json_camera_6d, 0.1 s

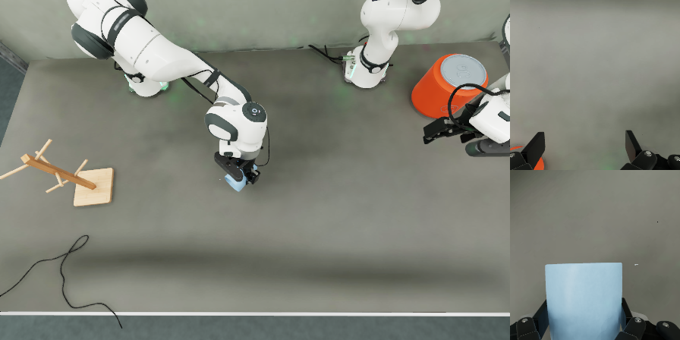R -55 24 987, -16 52 84, -72 -64 26, 74. L 474 -75 645, 3 28 96, -100 2 2, 89. Camera 1047, -5 -33 -94
{"right": {"position": [-0.055, 0.024, 0.987], "rotation": [-0.675, 0.564, -0.475, -0.721, -0.642, 0.262], "gripper": 0.074}, "left": {"position": [0.474, -0.075, 0.645], "rotation": [0.008, 0.960, -0.278, -1.000, 0.015, 0.024], "gripper": 0.089}}

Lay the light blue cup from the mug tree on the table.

{"right": {"position": [-0.035, 0.044, 1.017], "rotation": [-0.672, 0.538, -0.509, -0.716, -0.649, 0.259], "gripper": 0.034}, "left": {"position": [0.474, -0.075, 0.645], "rotation": [0.008, 0.960, -0.279, -1.000, 0.016, 0.024], "gripper": 0.089}}
